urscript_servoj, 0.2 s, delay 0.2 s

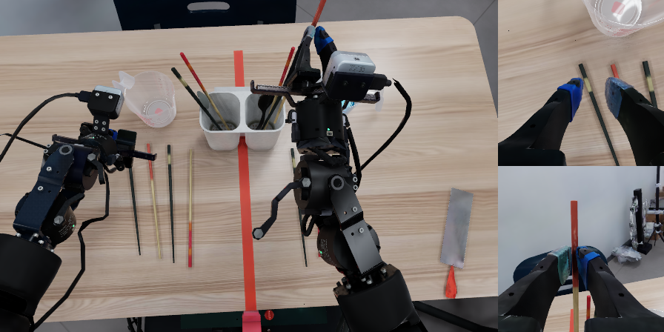R joints 14 5 -20 94 16 -25 -5, 439 -94 325, 100 -3 8, -1 -97 -23, 5. L joints -35 -35 47 60 -47 2 40, 401 221 82, 52 -6 -85, -22 -97 -7, 20. Camera 140 7 754, 28 -2 -96, -5 -100 1
servoj([0.2470, 0.0935, -0.3416, 1.6381, 0.2867, -0.4379, -0.0793]) # right
rq_move(242) # right
servoj([-0.6147, -0.6063, 0.8168, 1.0506, -0.8190, 0.0351, 0.7005]) # left
rq_move(198) # left

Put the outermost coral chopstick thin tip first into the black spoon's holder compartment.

servoj([0.2804, 0.0816, -0.3870, 1.5230, 0.3308, -0.4337, 0.0912]) # right
rq_move(255) # right
servoj([-0.5847, -0.5285, 0.7784, 0.9598, -0.8586, 0.1728, 0.7130]) # left
rq_move(195) # left
